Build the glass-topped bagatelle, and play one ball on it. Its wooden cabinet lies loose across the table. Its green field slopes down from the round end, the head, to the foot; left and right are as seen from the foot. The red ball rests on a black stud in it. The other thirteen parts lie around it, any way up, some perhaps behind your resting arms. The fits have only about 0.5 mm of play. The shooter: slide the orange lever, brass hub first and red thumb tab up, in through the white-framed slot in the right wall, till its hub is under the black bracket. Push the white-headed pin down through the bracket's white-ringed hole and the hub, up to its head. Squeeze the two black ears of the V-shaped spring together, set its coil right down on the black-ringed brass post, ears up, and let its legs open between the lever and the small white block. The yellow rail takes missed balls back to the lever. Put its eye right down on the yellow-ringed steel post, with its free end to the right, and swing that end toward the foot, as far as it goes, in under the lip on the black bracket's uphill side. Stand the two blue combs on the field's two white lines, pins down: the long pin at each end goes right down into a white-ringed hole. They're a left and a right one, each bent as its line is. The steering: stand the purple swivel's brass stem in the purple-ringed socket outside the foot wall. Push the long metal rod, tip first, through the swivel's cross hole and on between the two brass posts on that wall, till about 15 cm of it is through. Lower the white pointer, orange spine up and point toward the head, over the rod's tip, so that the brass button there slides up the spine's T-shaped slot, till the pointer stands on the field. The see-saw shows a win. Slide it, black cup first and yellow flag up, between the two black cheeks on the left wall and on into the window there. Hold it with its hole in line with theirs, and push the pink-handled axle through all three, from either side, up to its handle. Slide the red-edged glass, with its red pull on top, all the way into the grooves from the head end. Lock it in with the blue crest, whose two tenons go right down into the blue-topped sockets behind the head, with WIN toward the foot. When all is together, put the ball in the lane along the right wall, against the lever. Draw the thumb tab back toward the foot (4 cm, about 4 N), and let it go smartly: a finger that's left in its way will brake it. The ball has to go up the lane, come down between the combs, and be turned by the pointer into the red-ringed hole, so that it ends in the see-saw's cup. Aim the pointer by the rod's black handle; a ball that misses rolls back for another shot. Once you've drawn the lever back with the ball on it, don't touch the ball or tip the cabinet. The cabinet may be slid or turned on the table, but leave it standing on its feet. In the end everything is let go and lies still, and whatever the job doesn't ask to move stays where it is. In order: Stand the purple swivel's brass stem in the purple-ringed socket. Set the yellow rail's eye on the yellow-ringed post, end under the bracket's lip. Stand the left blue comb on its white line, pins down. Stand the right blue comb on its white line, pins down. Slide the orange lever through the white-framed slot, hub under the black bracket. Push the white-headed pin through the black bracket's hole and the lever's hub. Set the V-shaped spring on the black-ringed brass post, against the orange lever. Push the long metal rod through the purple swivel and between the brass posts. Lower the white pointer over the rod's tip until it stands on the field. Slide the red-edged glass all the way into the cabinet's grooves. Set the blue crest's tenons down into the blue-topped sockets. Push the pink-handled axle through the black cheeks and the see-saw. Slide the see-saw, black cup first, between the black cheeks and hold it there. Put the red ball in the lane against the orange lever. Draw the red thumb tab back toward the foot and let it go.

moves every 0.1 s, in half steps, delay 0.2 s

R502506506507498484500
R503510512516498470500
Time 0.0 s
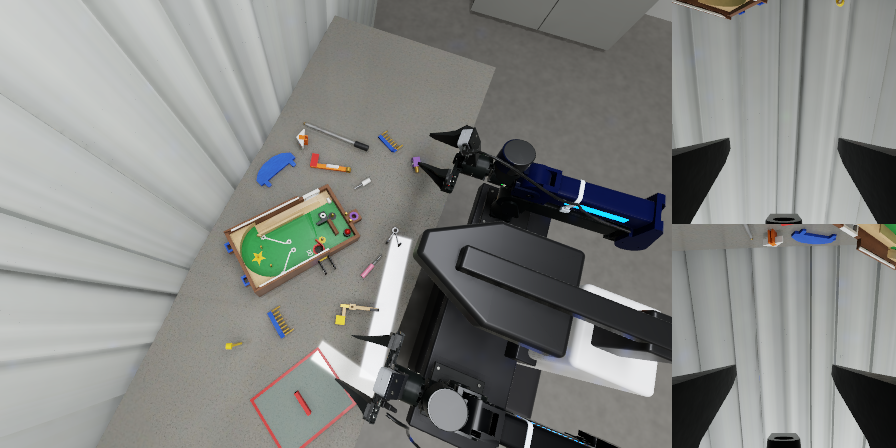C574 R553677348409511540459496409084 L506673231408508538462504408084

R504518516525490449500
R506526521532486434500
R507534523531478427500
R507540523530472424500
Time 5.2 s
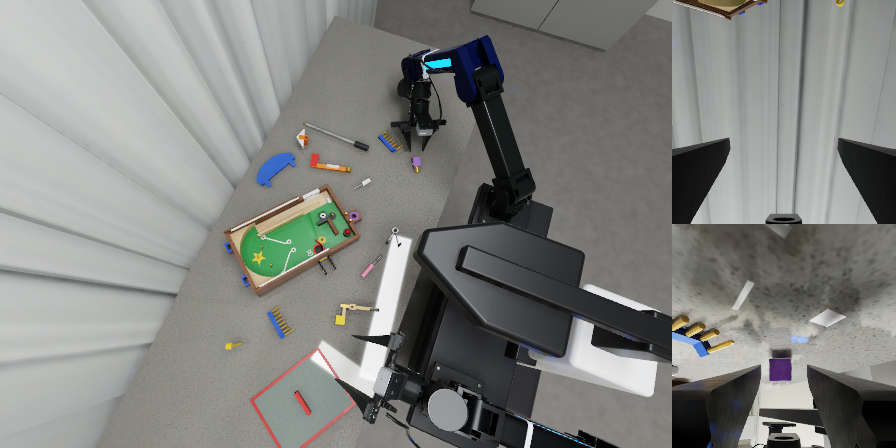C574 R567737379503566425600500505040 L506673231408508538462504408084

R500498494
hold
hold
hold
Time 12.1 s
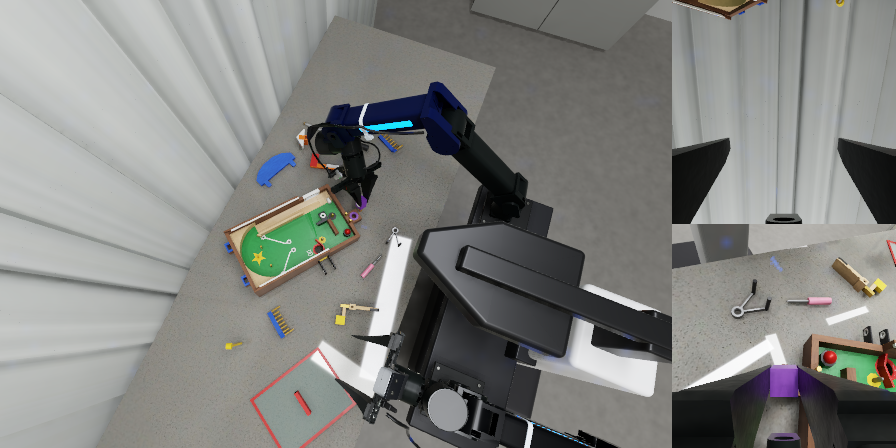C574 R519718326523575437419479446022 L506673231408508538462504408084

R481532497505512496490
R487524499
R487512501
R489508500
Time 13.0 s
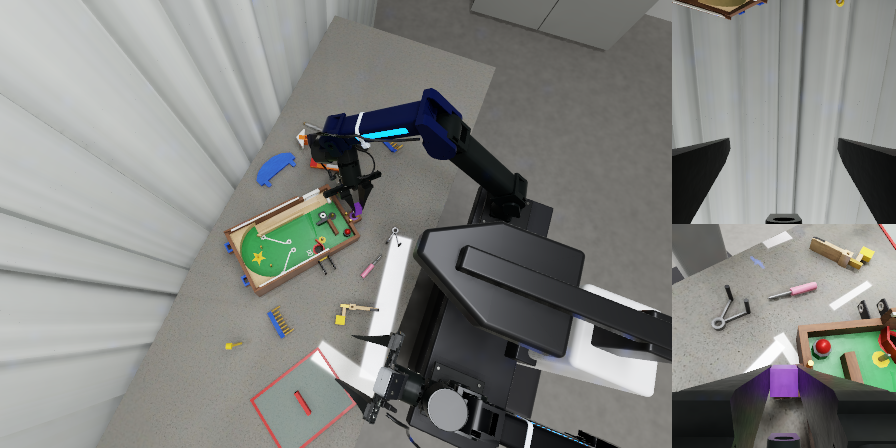C574 R516722323521575437409491459022 L506673231408508538462504408084

R491508499
R491506499
R491506499
R491506499
R492506501
R491506499
R494506500
R494506500
R494506500
R494506500
R494506500
R494504500
R494504500
R494504500
R494504500
R494504500
R496504500
R496504500
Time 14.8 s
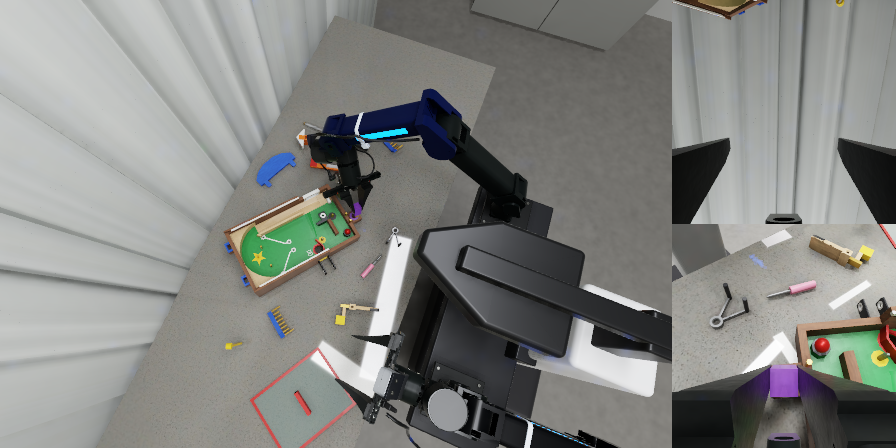C574 R516722323520575438409490459022 L506673231408508538462504408084

R497500497
R497498493503498503490
R495504493
R495512498
R497512503
R499516503
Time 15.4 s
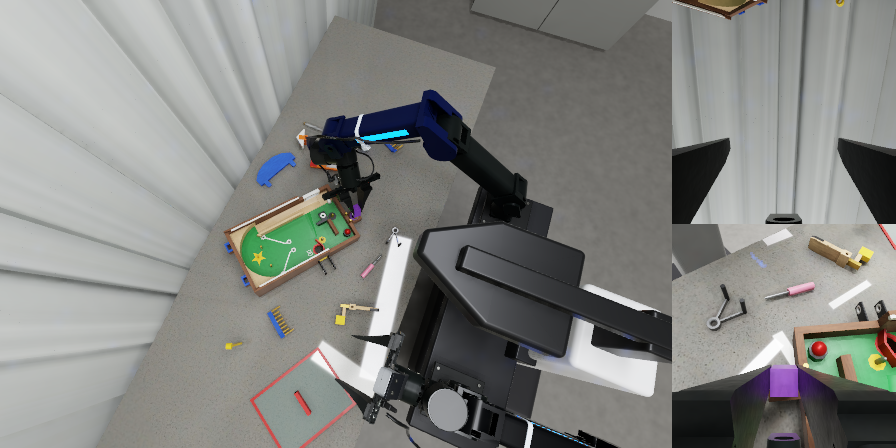C574 R515722322520576438410490458022 L506673231408508538462504408084

R499518503
R499516503
R499518503
R499522503
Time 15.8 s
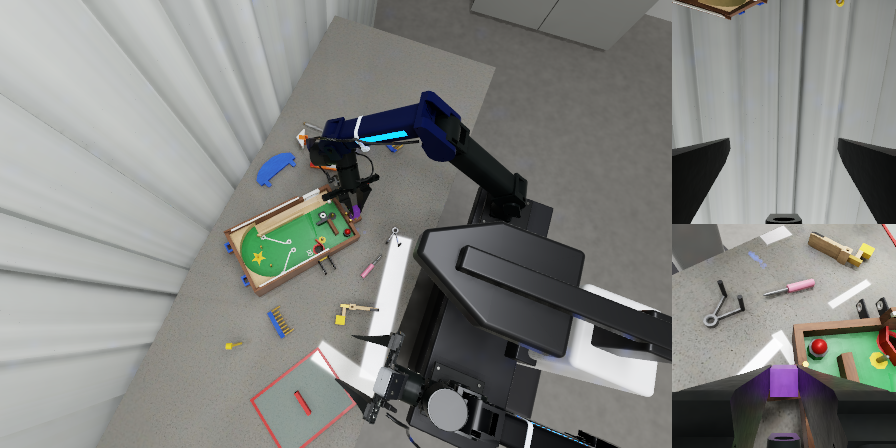C574 R515724322520576438410489458022 L506673231408508538462504408084

R496522501
R500500500500500500490
hold
hold
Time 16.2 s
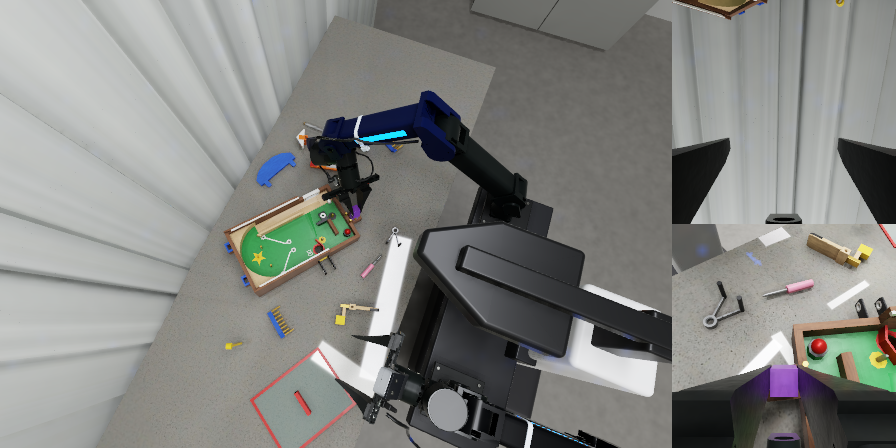C574 R515724322520576437410489459022 L506673231408508538462504408084

hold
R500510500
R497514499
R497514499
R497520499
R497526499
R497524499
R497530499
R497536497
R500500500500500500490
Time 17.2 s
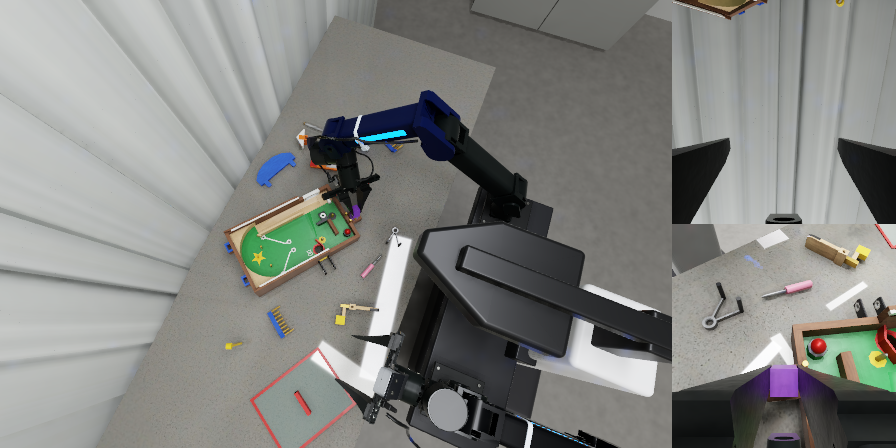C574 R515724322519575436409489460022 L506673231408508538462504408084

hold
R500506500
R500506500
R502498499
R503492501
R503494501504496500490
R502496506510494503490
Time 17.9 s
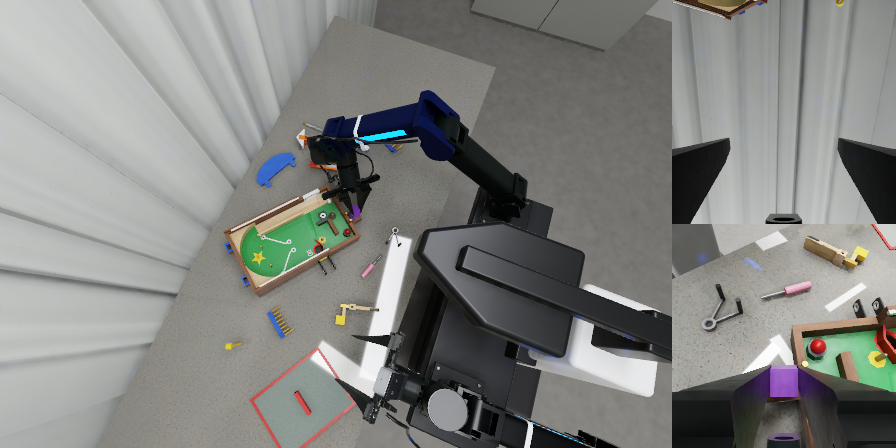C574 R515724322519574436409489460022 L506673231408508538462504408084

R501500504509496501490
R499500503505498502490
R500502504
R500502504
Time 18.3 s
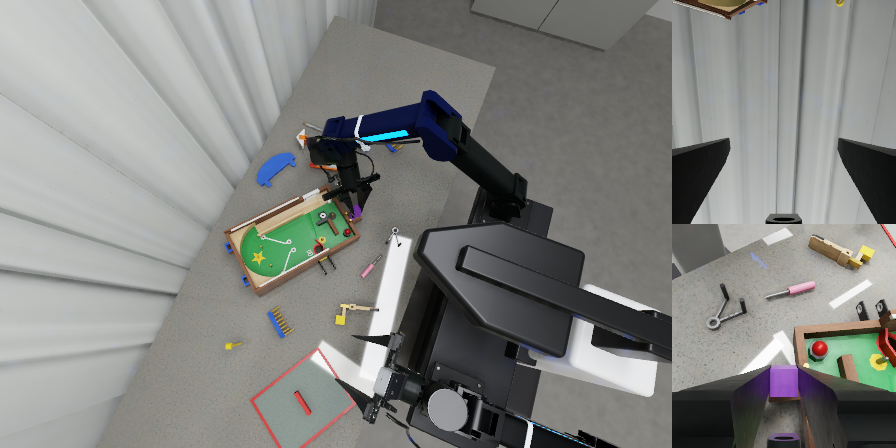C574 R515723322520576438410490458022 L506673231408508538462504408084

R498502505
R498502505
R498500505
R498500505
R498502505
R498502505
R498500505
R498500505
R498500505
R498500505
R498502505
R497500503
hold
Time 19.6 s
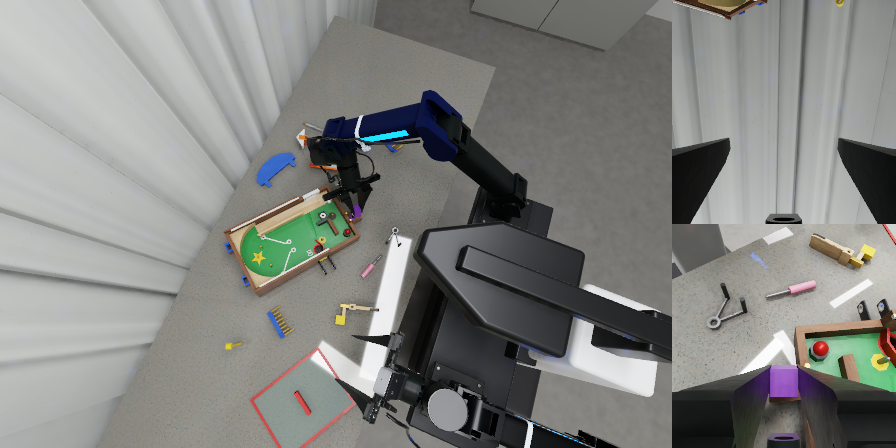C574 R515723322521576439410490458022 L506673231408508538462504408084

hold
R498500501505500502490
R500500500508502503490
R501500497510502503490
R500502496510502503490
R500510496507500501490
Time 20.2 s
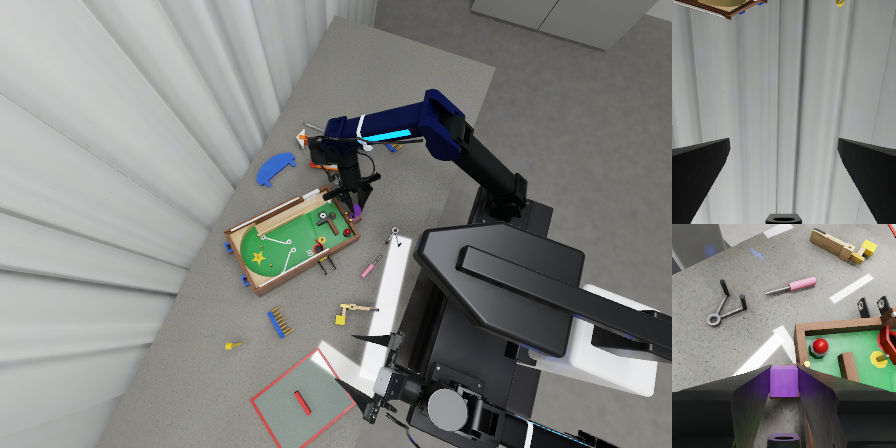C574 R515723322519579441410490458022 L506673231408508538462504408084

R499516498
R500514500
R502516499
R501518497
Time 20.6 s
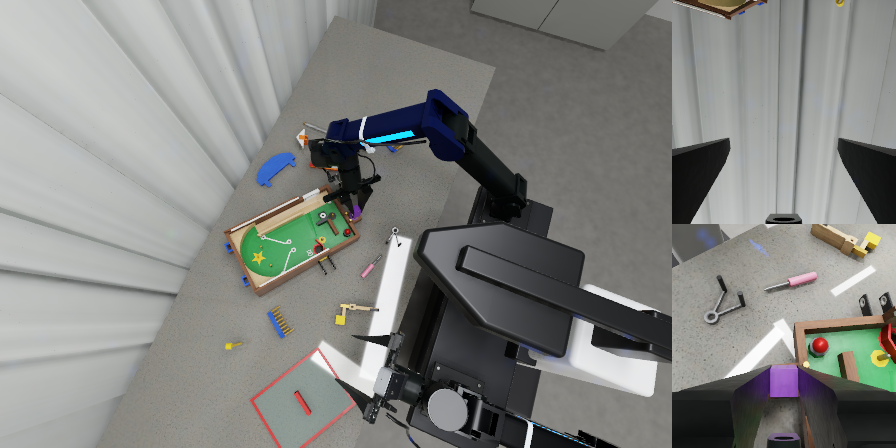C574 R515724322518581444410490458022 L506673231408508538462504408084

R501516497
R499520498
R499526498
R500500500
R500500500500500500490
hold
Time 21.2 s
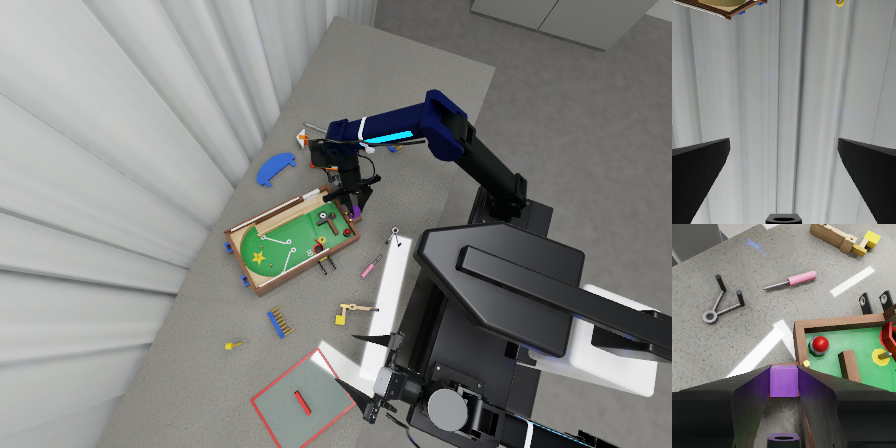C574 R515724322518581443410491458022 L506673231408508538462504408084

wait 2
R499510498
R499516498
R499514498
R497518499
R499526498
R499524498
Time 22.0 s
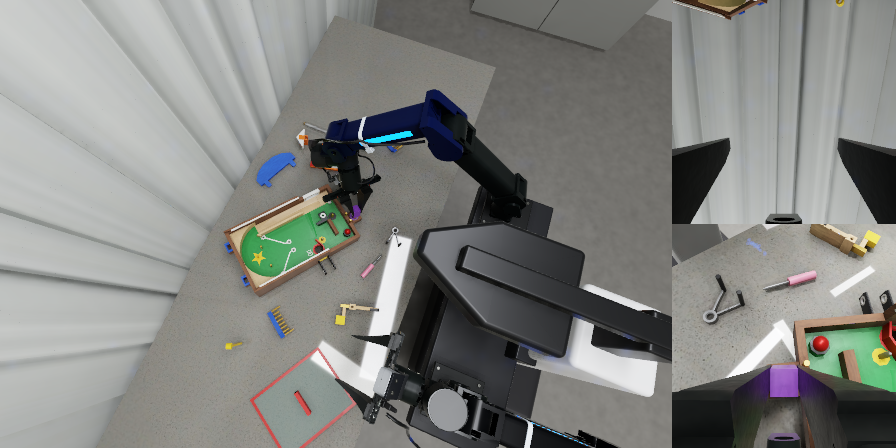C574 R515724322518580443410491458022 L506673231408508538462504408084

R500500500500500500490
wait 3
R501496502
R503490501
R502490499
R503490497503498501490
